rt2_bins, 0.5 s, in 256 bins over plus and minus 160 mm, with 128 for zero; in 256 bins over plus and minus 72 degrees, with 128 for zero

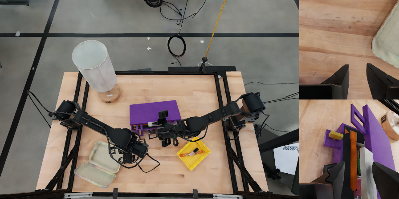R -36 -10 119, 28 73 -62, 85 11 52, 31. L -147 122 92, 0 1 -100, -13 99 1, 19. Camera -299 4 1055, 41 1 -91, 1 -100 -1

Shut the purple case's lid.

0 117 127 97 128 125 128 153 128 128 128 128 128 128 194
